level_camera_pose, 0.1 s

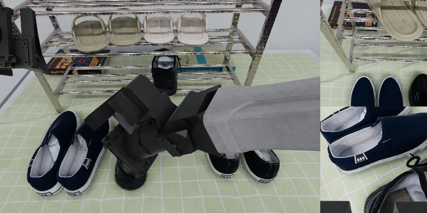R -72 401 213, -61 76 25, 46 9 88, 12. L -274 219 328, 0 68 74, 100 -3 2, 73. Camera 484, -1 70 72, 100 1 0
R482600303439576525546509588012 L432555332500568574600497502073

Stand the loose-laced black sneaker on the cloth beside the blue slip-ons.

R482600303439575525547508588034
